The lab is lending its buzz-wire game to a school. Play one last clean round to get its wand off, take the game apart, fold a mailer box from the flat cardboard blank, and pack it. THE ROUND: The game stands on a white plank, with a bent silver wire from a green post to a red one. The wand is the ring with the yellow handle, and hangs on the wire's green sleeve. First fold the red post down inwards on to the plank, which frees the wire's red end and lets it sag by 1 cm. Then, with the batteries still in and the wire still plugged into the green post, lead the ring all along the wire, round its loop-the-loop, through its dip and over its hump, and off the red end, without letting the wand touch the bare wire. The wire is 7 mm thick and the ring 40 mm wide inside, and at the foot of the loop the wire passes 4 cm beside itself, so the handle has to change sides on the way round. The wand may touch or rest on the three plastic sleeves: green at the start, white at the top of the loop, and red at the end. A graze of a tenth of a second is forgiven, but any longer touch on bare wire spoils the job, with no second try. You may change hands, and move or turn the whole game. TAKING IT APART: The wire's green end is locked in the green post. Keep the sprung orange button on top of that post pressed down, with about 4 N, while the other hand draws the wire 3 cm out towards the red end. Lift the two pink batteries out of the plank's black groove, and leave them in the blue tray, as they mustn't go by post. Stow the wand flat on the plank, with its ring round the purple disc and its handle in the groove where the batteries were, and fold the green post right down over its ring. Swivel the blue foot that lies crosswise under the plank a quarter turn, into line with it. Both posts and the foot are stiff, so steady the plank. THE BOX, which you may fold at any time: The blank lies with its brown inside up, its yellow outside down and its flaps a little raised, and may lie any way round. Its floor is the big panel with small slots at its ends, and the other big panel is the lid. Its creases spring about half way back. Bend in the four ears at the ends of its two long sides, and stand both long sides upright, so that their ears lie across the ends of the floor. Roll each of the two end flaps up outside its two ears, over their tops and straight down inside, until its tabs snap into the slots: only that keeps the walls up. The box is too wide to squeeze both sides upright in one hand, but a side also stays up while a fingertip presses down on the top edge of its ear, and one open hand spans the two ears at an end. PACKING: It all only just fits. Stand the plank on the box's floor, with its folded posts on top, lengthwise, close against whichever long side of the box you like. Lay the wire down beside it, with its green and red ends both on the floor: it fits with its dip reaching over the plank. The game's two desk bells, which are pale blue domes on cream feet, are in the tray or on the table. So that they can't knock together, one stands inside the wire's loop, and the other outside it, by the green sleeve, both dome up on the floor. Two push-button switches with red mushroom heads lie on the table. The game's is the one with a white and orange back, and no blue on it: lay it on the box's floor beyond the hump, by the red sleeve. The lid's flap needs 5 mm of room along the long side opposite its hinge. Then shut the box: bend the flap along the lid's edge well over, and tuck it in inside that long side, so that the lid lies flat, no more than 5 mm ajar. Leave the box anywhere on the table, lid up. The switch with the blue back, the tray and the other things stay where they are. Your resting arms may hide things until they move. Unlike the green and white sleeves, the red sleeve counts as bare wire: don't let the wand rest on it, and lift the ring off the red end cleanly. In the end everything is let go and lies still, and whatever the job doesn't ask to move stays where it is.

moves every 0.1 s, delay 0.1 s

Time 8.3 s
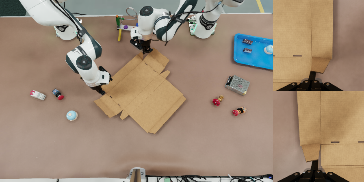C569 R438742341498600498571500429001e382610421 L512743415500600497428502570000e599600442

R518479466500500497500 L543470490
R533490450498501496500 L565482475
R546503438497501495500 L582494463
R555515431497500495500 L587502458
R557523427496499495500 L584508457
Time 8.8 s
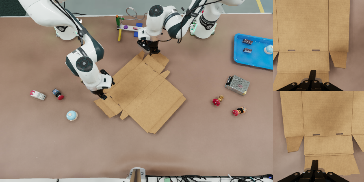C569 R447735325502600492570493429001e385616417 L529737404501600498429502570000e606596449

R557525424496498496500 L580511458501502500500
R551527428496498496500 L572515463
R547527432496499497500 L565517467
R535530447496500497500 L543520480502501502500
R526532461497500497500 L524523490502500502500
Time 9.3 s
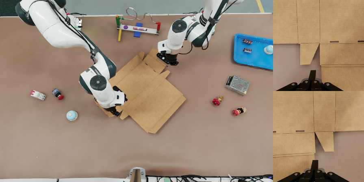C569 R465742301506599486570485430001e394637404 L555743387501600498429502570000e611595447

R515535476498500498500 L508530500
R507536486 L501536504
R502536493501500499500 L502539505
R499535498 L505540505501500500500
R499525498 L504529503
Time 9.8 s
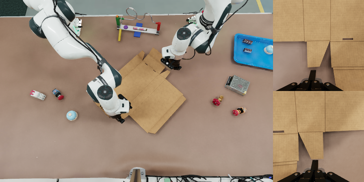C569 R468755298507599486570485430001e398650400 L558754386500600498429501571000e611598439

R500515497 L502517502
R501506496 L500506501
R501501495
R501500496 L499498499
R500502498
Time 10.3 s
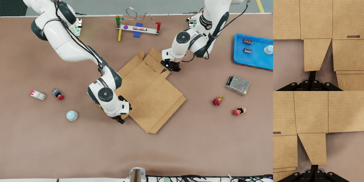C569 R468758297508599485569484430001e398653399 L558758387500600499429500571000e610601433

R500503499
R500503500
L502499500
L502499500
hold
